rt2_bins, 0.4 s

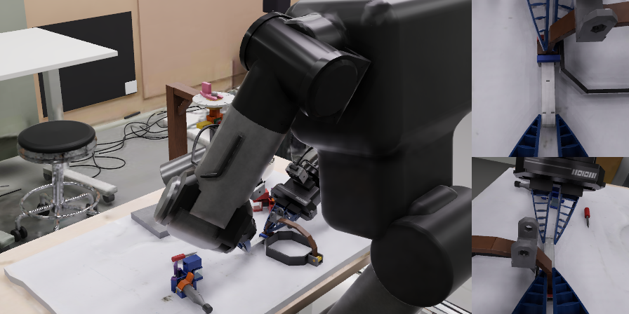R 300 -87 35, 1 93 -38, 98 6 18, 5. L 298 -2 21, 3 -53 -85, -100 -6 0, 14. Camera -554 884 768, 65 -65 -40, -71 -70 0

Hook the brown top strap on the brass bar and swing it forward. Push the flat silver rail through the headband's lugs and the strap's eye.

0 128 128 128 128 128 128 255 128 122 128 128 128 128 255
